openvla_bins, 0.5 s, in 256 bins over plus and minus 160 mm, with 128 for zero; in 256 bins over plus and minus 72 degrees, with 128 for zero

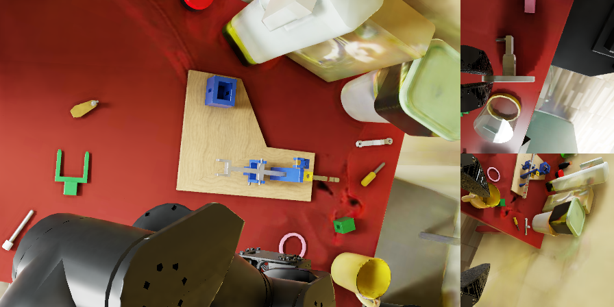R 462 331 776, -28 -80 53, 93 -10 35, 92. L -114 179 807, -77 1 64, -64 0 -77, 9. Camera 868, 37 -1 -93

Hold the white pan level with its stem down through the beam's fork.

128 128 128 128 128 128 255 136 128 107 128 128 128 0
